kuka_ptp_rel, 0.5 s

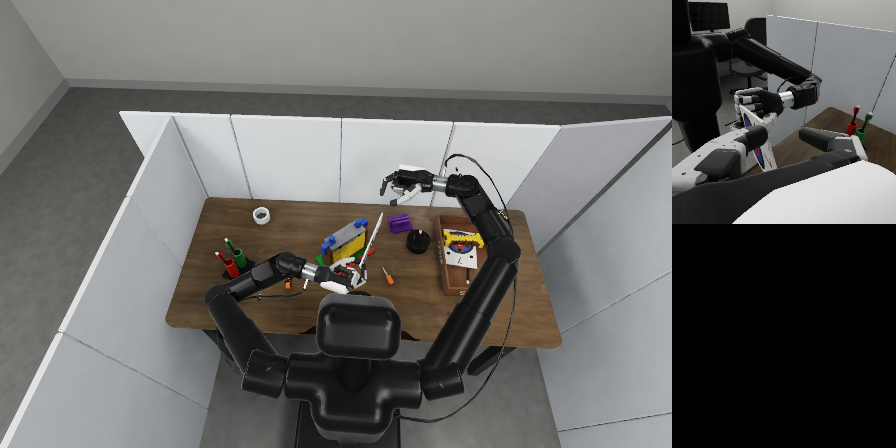R joints -96 -48 97 37 87 -15 51, 488 -109 421, -61 75 -26, 77 64 5, 30, tips -6 116 183, -5 165 178, -14 122 115, -33 124 111, -52 127 109. L joints -37 37 -44 -21 125 -1 45, 339 -38 290, 64 -76 8, -74 -65 -17, 4, tips 9 132 174, 7 155 172, 17 124 115, 36 124 110, 55 128 108. Camera -186 30 1253, 57 1 -82, 1 -100 -1

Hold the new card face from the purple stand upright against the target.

R: PTP_REL {A1 9.41, A2 5.96, A3 -9.41, A4 10.05, A5 0.89, A6 -1.55, A7 6.91}
R: GRIP(35.9)
L: PTP_REL {A1 -1.66, A2 -1.82, A3 1.70, A4 1.80, A5 0.79, A6 2.60, A7 0.48}
L: GRIP(0.0)
